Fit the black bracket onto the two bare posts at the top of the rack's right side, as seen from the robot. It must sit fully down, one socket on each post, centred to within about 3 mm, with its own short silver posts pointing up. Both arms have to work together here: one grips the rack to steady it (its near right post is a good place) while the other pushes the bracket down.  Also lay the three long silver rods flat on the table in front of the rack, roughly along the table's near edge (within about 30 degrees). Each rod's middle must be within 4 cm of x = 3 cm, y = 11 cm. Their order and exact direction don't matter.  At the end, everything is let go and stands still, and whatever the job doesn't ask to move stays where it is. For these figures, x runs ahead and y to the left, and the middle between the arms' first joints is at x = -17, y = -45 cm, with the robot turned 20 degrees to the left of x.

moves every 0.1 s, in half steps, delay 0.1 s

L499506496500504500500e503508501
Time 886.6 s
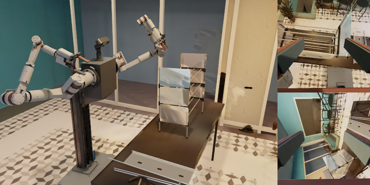C520 R426588599590538478466592519079e333619559 L562591772556581480466500406079e546597827

L496524489499516503500e511532500
L492542477493532505500e518564502
L486560469489546506500e522594503
L478570470484554504500e521618505
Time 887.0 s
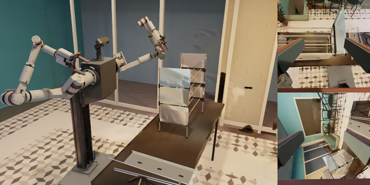C520 R426588599590538478466592519079e333619559 L560596767550580467449496414079e548606828

L470572475478556499500e514638510
L465568485473556495500e502652516
L462560501467552491500e489660521
L461552516463544486500e473664525
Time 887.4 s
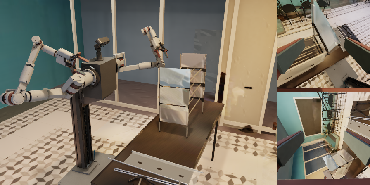C520 R426588599590538478466592519079e333619559 L553609762532569434417486446079e550635831

L464540530462536482500e459656528
L468536541465526479500e447642530
L472528551466514478500e439626531
L474526552473506480500e437608532
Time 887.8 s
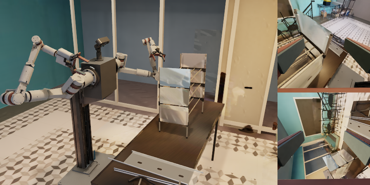C520 R426588599590538478466592519079e333619559 L545616769521542412404491473079e541666836

L479520546480502482500e444584527
L486516537486500486500e456560518
L491512522493498492500e470538511
L496508508e489514504
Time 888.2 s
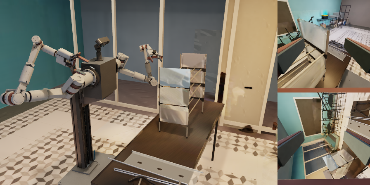C520 R426588599590538478466592519079e333619559 L541619777524526407403500475079e531682841

L501506502
L500506500
L500506500
L500504500
L500504500
hold
L500504494497504499500e496510489
L502510471492510496500e486534462
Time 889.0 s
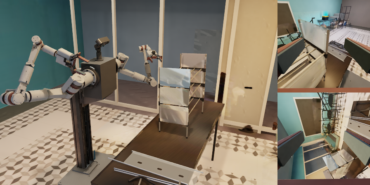C520 R426588599590538478466592519079e333619559 L541619778524525406403501475079e529685840

L503518445485516495500e472560429
L504528430478522493500e452582403
L505536421472520493500e428594384
L505542421469516496500e407594379
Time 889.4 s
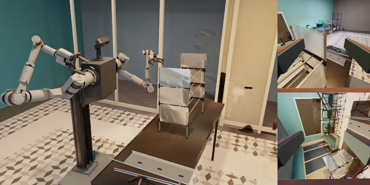C520 R426588599590538478466592519079e333619559 L542623766514511402401505487079e522697826

L503546427470512498500e395582383
L504544441473504501500e395564398
L502538454477500502500e409546420
L501524474487500500500e442524453
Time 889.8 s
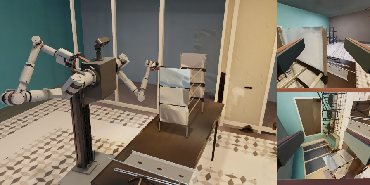C520 R426588599590538478466592519079e333619559 L543631752508490401401506491079e503712804

L498510490e479508484
hold
hold
hold
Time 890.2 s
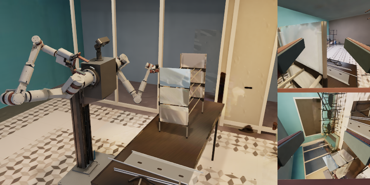C520 R426588599590538478466592519079e333619559 L543634750508486401401505491079e497715799

hold
L500500500500500500460
L500500500500500500460
L500502500500500500460
L500500500500500500460
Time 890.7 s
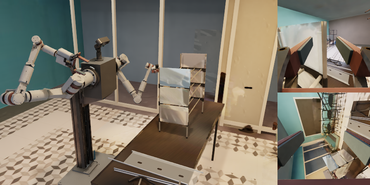C520 R426588599590538478466592519079e333619559 L543634750508486401401505491050e497715799

L500500500500500500466
L500500500500500500480
L500500500500500500489
L500500500500500500489
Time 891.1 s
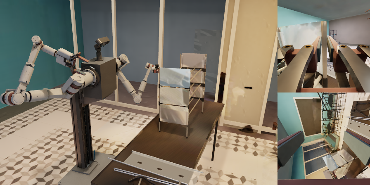C520 R426588599590538478466592519079e333619559 L543634750508486401401505491013e497715799

L500500500500500500489
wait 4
R502498495e503504497
R510496481502498499500e510512492
R519494463504496499500e520526484
R530494442506496498500e532538476
R542498423508496499500e543548472
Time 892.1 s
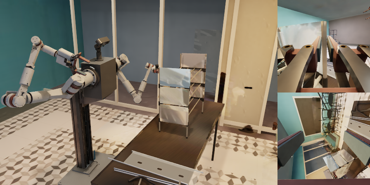C520 R429587593590538479466592520079e337623556 L543634750508486401401505491013e497715799

R557508405511494500500e553560470
R572526388512494504500e563572468
R585552377511494507500e573578471
R599580374510492511500e581586477
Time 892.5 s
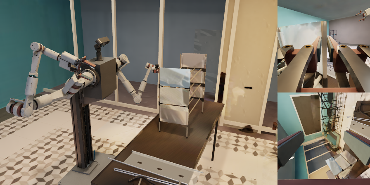C520 R442590570591539485465591524079e349636550 L543634750508486401401505491013e497715799

R613618373511492519500e587590481
R626636379507492519500e600592489
R641682402506488528500e604596500
R640712429502484533500e604594511
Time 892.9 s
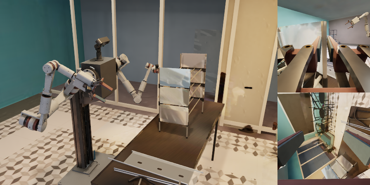C520 R467617543585553492451583526079e368655547 L543634750508486401401505491013e497715799

R639734460499478537500e608592520
R632754494498474541500e610590532
R618760527493468545500e606582540
R601762555489464546500e601576548
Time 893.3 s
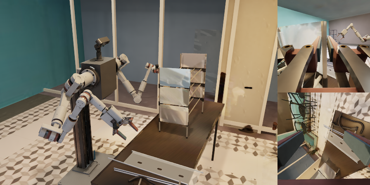C520 R496669535565576502425565512079e390674552 L543634750508486401401505491013e497715799

R579752577487460545500e593572557
R560736595486454543500e589564563
R543714601485452540500e581556564
R526686601486454537500e573548565
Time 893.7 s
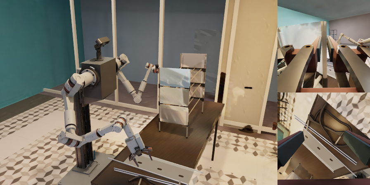C520 R511722551534593509409536479079e410688564 L543634750508486401401505491013e497715799

R514658597485454533500e565540561
R504630586485458529500e555532557
R498604571487464524500e546526549
R498576558490470519500e536518540
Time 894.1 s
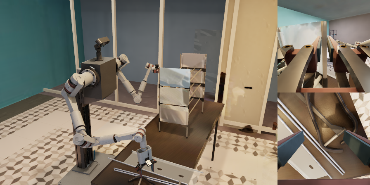C520 R513754569509600504416510447079e422697576 L543634750508486401401505491013e497715799

R497550539492478514500e526512529
R501528525496486508500e517506517
R500510511e507502506
hold
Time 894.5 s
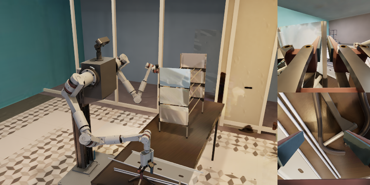C520 R513764576500600500424500435079e427699582 L543634750508486401401505491013e497715799

hold
hold
hold
R507504495500498500460
R512506491500496500460
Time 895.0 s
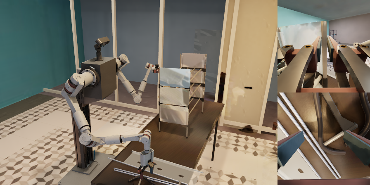C520 R513764576500600500424500435074e428699582 L543634750508486401401505491013e497715799

R514506491500494500461
R516506492500494500480
R514506493500496500500
R514506493500494500500
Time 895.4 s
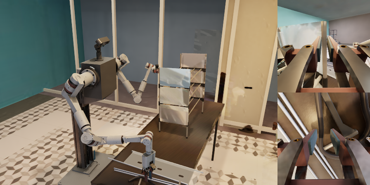C520 R516766574500600500427500432030e430698582 L543634750508486401401505491013e497715799

R514506493500494500500
R516506492500494500500
R509514495
R502518499
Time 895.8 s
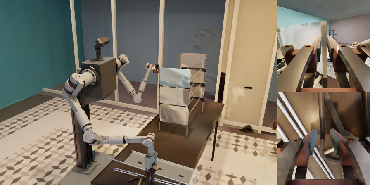C520 R519767572500600500430500429030e433697582 L543634750508486401401505491013e497715799

R498520501
R498520501
R500520500
R500520500
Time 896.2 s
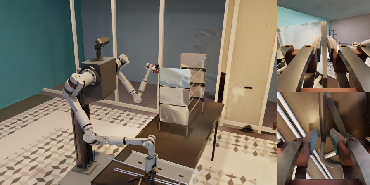C520 R520771572500600500430500429030e433697583 L543634750508486401401505491013e497715799

R498512501500500500470
R498504501500500500470
R500500500500500500483
R501500502500500500489
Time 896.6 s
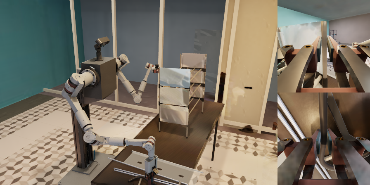C520 R519773572500600500430500428012e433697584 L543634750508486401401505491013e497715799

R500500500500500500489
R500500500500502500489
hold
hold
hold
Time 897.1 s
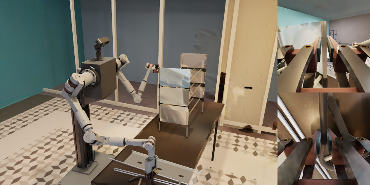C520 R519773572500600500430500429012e433697584 L543634750508486401401505491013e497715799

hold
R500488500
R500476500
R502450499
R501426497
R503408497
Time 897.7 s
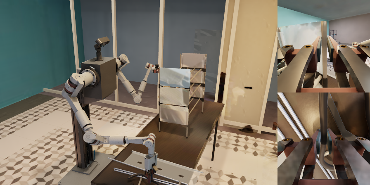C520 R519766573499600500430499429012e434696582 L543634750508486401401505491013e497715799

R503396497
R503440497
R503486497
hold
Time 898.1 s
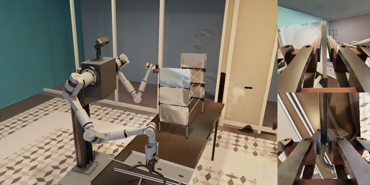C520 R520750573501600500430500429012e436692579 L543634750508486401401505491013e497715799

hold
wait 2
R508506516503496501490e509500507
R532520563503486501490e531504531
R560534623504474501490e557510562
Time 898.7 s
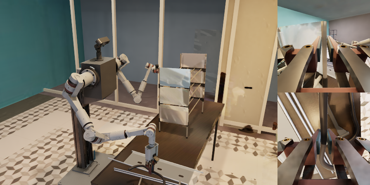C520 R521752575499600500431500427012e438692582 L543634750508486401401505491013e497715799

R575542677505464502490e577510593
R578546719505458502490e586506618
R578540753504450501490e589500638
R563532765500446500490e580492650
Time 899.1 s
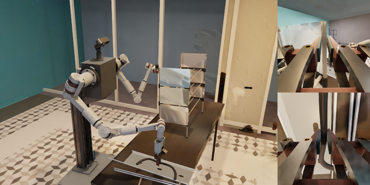C520 R536761615498600504454502411012e452694602 L543634750508486401401505491013e497715799

R544520761499448498490e568484652
R525508742499452496490e550480643
R512500702497458497490e535478626
R503496654497468497490e523480598
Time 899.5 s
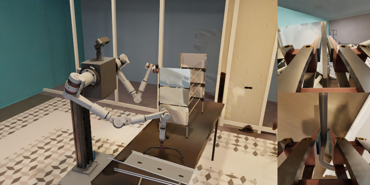C520 R544765666498600502489502401012e465691630 L543634750508486401401505491013e497715799

R500496594499480496490e511488558
R498498535499492498490e504496522
R500500506
hold
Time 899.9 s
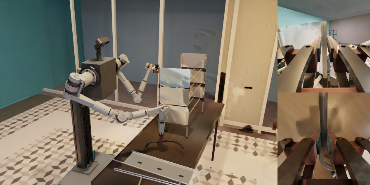C520 R545765683500600500502500400012e467689642 L543634750508486401401505491013e497715799

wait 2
R500510500
R498520501
R497522499
R500522500
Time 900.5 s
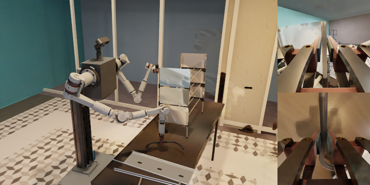C520 R545767682500600500501500400012e467689642 L543634750508486401401505491013e497715799

R500524500
R498524501
R498522501
R498522501
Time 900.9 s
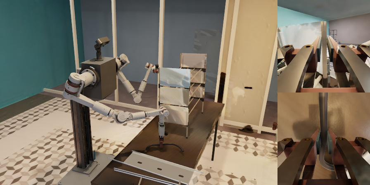C520 R545772682500600500501500400012e467690643 L543634750508486401401505491013e497715799

R498514501501500502529
R500504500499500503529
R500500500500500500523
R500498500500500500506
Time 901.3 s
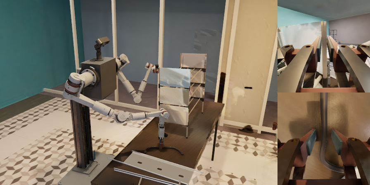C520 R545775682499600500501500400037e467690644 L543634750508486401401505491013e497715799

hold
hold
hold
hold
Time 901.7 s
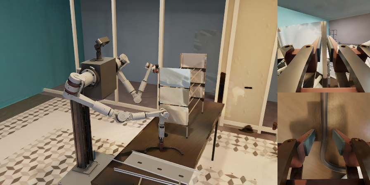C520 R545775682499600500501500400039e467690644 L543634750508486401401505491013e497715799

hold
R500486500
R500470500
R499434492500488500500
R498402484500476500500
R498396465501468497500
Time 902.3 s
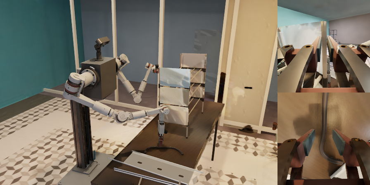C520 R544765681498600499508499400039e468689641 L543634750508486401401505491013e497715799

R490402448501466497500
R486416433499466498500e496500444
R482428421499464498500e492502443
R491462457502482499500
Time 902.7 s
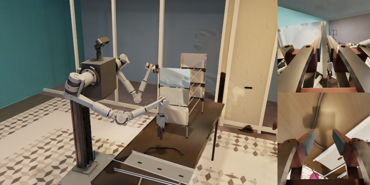C520 R541744670500600499535500406039e469687631 L543634750508486401401505491013e497715799

R499492485
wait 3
R499502496e499502498
R497508486500496500500e494506489
R495516470503490501500e489512481
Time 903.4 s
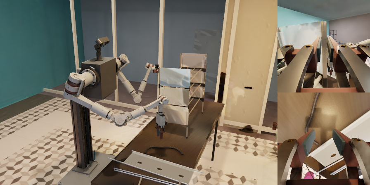C520 R540741665500600500540500408039e467688625 L543634750508486401401505491013e497715799

R491524452505486502500e480518469
R486530439505482502500e472522459
R484536427506480500500e465524451
R478540416506478500500e459528445
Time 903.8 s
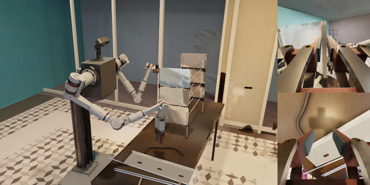C520 R538747655498600503552504414039e463691619 L543634750508486401401505491013e497715799

R471544402506474500500e451528441
R464544396506472500500e445528437
R458546390506472500500e441526437
R454544385506472498500e434524435
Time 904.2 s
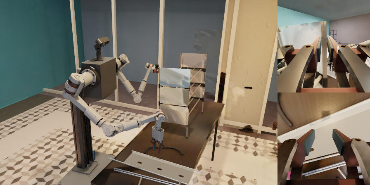C520 R532756634498600508569507428039e452697606 L543634750508486401401505491013e497715799

R449540383503472497500e430520436
R444538382501470496500e427518439
R441534385501470496500e426514442
R437528387499472496500e427508446
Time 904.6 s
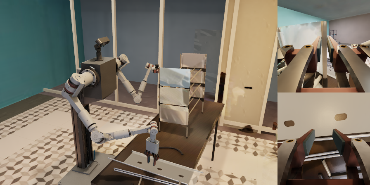C520 R521764610499599510585506447039e437701593 L543634750508486401401505491013e497715799

R437522393497474497500e430504449
R441518402497476497500e435500456
R445514414497478497500e441500462
R452510426497482499500e449498470
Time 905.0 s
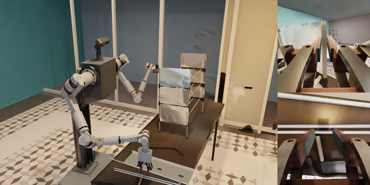C520 R509768589500600508594503466039e423702583 L543634750508486401401505491013e497715799

R462506442497486499500e459496476
R472504457497490499500e468496482
R482502475499494498500e481498490
R492500490e492500496
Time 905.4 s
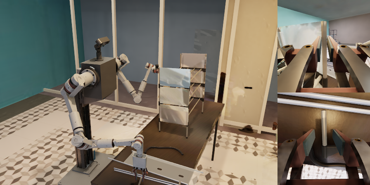C520 R501770577500600507597502476039e416702578 L543634750508486401401505491013e497715799

hold
hold
hold
hold
R500502500500500500487
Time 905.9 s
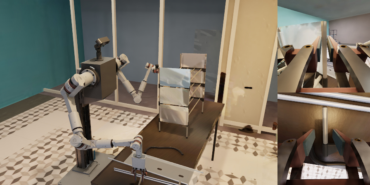C520 R501770577501600507597501476039e414702578 L543634750508486401401505491013e497715799

R502506499500500500487
R502506499499498503491
hold
R501504502
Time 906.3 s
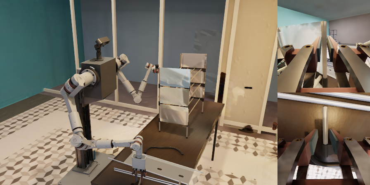C520 R501771577500600507597502477026e415702578 L543634750508486401401505491013e497715799

R503506501
R502506499
hold
R500504500
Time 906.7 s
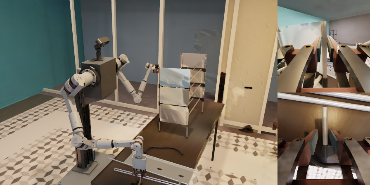C520 R501771577500600507597502477026e415702578 L543634750508486401401505491013e497715799

R503506501
R503506501
hold
R500504500
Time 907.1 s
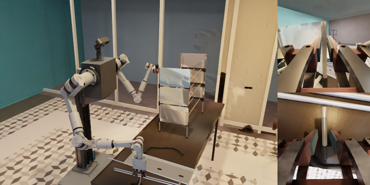C520 R501772577500600507597502477026e415702579 L543634750508486401401505491013e497715799

R502506499500498500500
R502506499
hold
R500504500
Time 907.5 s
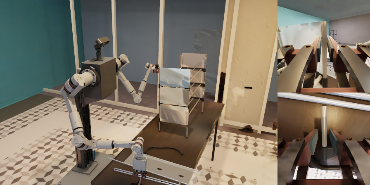C520 R501773577500600507597502478026e415702579 L543634750508486401401505491013e497715799

R500506500
R500506500
hold
R500504500
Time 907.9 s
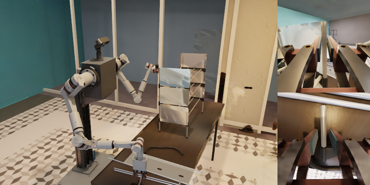C520 R502774576500600507597502478026e416702579 L543634750508486401401505491013e497715799

R501506502
R500506500
R500504500
R500504500
